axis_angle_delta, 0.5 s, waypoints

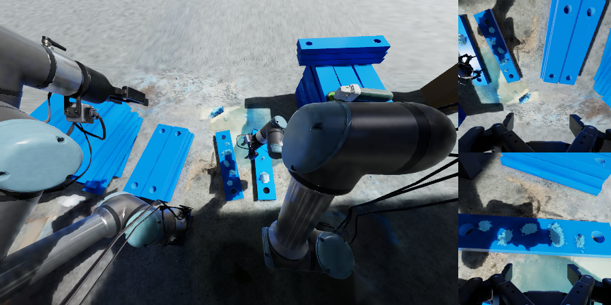R 448 -16 131, -11 48 -87, 95 31 5, 87. L 373 357 609, 48 -1 -88, 2 100 0, 88. Camera 73 -3 940, 41 9 -91, 11 -99 -5

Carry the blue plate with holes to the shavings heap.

right position: -1.7 1.4 -1.9; rotation: -0.07 0.83 -0.55 3.4
left position: 10.2 -8.0 -13.0; rotation: -0.64 0.21 0.74 28.9
